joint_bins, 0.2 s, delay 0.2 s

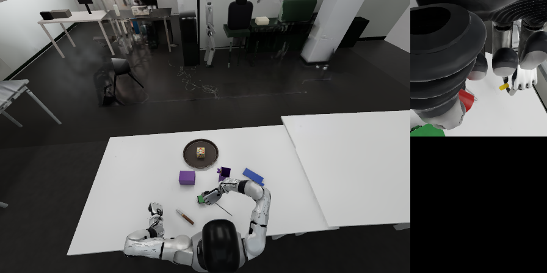R joints -105 -41 126 -1 -65 -5 -52, 263 29 132, 48 43 -77, 75 -65 11, 14, tips -5 -87 128, -7 -113 129, 4 -79 86, 19 -84 84, 33 -87 74. L joints -51 95 -115 -35 26 59 8, 222 334 45, 3 50 -86, 100 -6 0, 13, tips -10 83 132, -12 109 132, -1 79 85, 14 83 83, 28 83 77. Camera -73 42 1062, 64 -2 -77, -6 -100 -2

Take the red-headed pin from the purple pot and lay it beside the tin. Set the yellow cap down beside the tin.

138 141 122 136 124 121 127 0 128 128 128 128 128 128 128 128 128 128 128 128 128 128 128 128 128 128 128 128 128 128 0 128 128 128 128 128 128 128 128 128 128 128 128 128 128 128
